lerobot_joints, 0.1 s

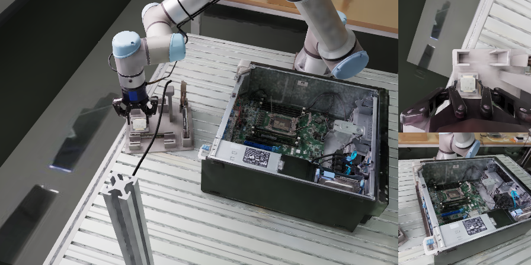R joints 31 -54 86 -123 -89 -81, 470 -515 36, 0 0 -100, -38 93 0, 56. Camera 1239 -78 998, -62 -19 -76, -30 95 1
{"j1.pos": 31.0, "j2.pos": -54.0, "j3.pos": 86.0, "j4.pos": -122.7, "j5.pos": -89.2, "j6.pos": -80.9, "grip.pos": 62}

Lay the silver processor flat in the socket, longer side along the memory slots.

{"j1.pos": 31.0, "j2.pos": -53.7, "j3.pos": 86.4, "j4.pos": -123.4, "j5.pos": -89.2, "j6.pos": -80.8, "grip.pos": 62}
